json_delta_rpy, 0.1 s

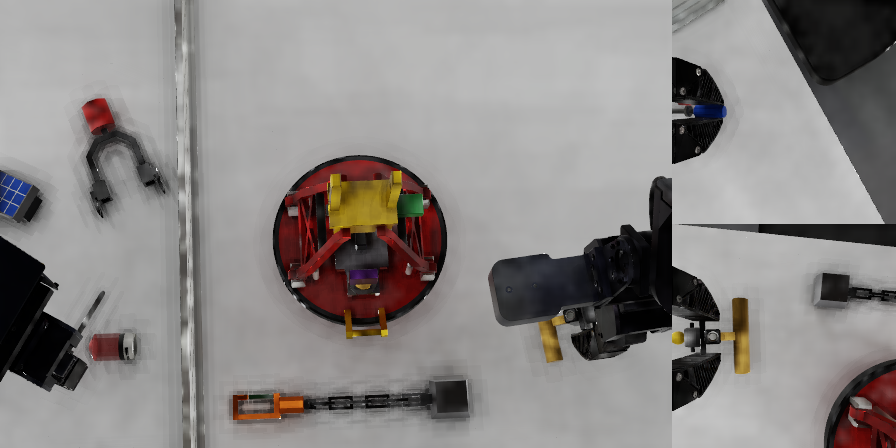R 359 -236 64, 0 7 -100, 100 7 0, 30. L 351 264 52, -4 2 -100, 53 85 0, 11. Camera 203 11 1071, 25 -2 -97, -8 -100 0

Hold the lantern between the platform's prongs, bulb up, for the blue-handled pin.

{"right": {"position": {"x": 1.4, "y": -11.6, "z": 11.0}, "rotation": {"roll": 0.0, "pitch": -3.1, "yaw": 5.0}, "grip": 0.00}, "left": {"position": {"x": 3.3, "y": -1.9, "z": 17.8}, "rotation": {"roll": 1.9, "pitch": -2.8, "yaw": -4.5}, "grip": 0.00}}
